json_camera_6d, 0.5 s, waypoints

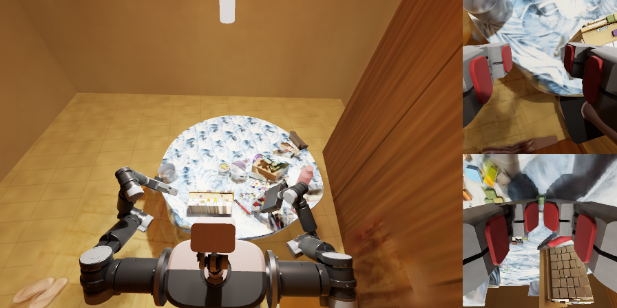R 140 329 1326, -47 41 78, -37 71 -59, 13. L -358 207 1200, 13 32 94, 93 29 -23, 79. Camera 1246, 0 -63 -77
{"right": {"position": [0.140, 0.329, 1.326], "rotation": [0.800, 0.572, 0.183, -0.374, 0.713, -0.594], "gripper": 0.013}, "left": {"position": [-0.358, 0.207, 1.200], "rotation": [0.347, -0.902, 0.256, 0.929, 0.292, -0.228], "gripper": 0.079}}

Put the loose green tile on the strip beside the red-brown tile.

{"right": {"position": [0.143, 0.315, 1.309], "rotation": [0.799, 0.573, 0.183, -0.375, 0.712, -0.593], "gripper": 0.013}, "left": {"position": [-0.358, 0.207, 1.200], "rotation": [0.347, -0.902, 0.257, 0.929, 0.292, -0.228], "gripper": 0.079}}
